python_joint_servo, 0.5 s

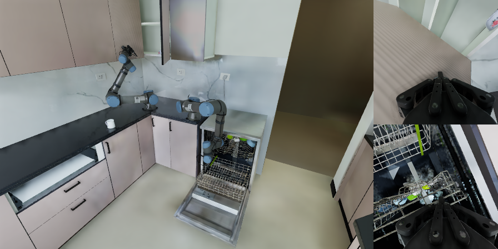R joints -208 -165 -107 -72 141 36, -58 -569 589, 97 17 -17, -9 91 41, 1. L joints -124 -6 -119 -21 152 82, -69 478 1530, 81 53 26, 50 -41 -76, 0. Camera -1641 -1111 1652, 79 43 -43, 48 -88 0
right.servo_j([-3.635, -2.885, -1.866, -1.257, 2.456, 0.625])
right.gripper.move(0.001)
left.servo_j([-2.155, -0.104, -2.074, -0.363, 2.653, 1.438])
left.gripper.move(0.000)

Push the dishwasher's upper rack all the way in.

right.servo_j([-3.628, -2.893, -1.876, -1.250, 2.475, 0.620])
right.gripper.move(0.000)
